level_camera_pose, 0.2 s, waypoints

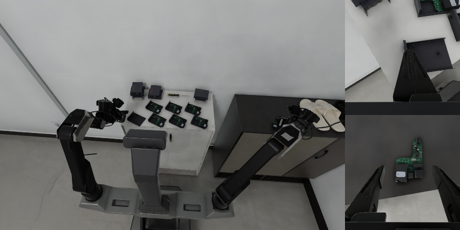R 645 845 596, 18 64 75, 97 0 -24, 69. L -276 859 666, 48 55 68, 80 3 -59, 0. Camera 934, 0 80 60, 100 0 0
R661711399518564575597500476069 L431715417548555568580503441000

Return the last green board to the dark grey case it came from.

R663716400519564575597499475069 L431715417548555569580504441000
